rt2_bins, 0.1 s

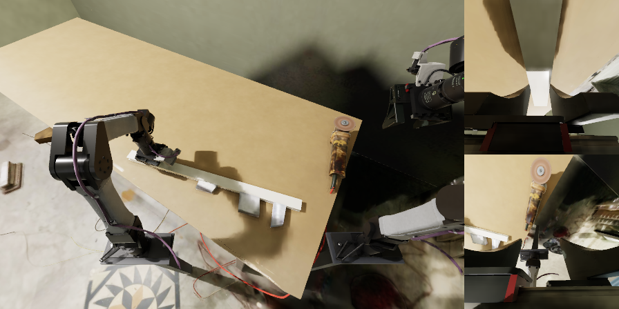R 276 -431 314, 47 -1 -88, 0 -100 1, 87. L 339 417 32, 0 -3 -100, -95 31 -1, 41. Camera -123 59 738, 57 1 -82, 0 -100 -1

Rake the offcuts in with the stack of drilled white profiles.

0 128 128 128 128 128 128 0 128 128 128 128 128 128 167
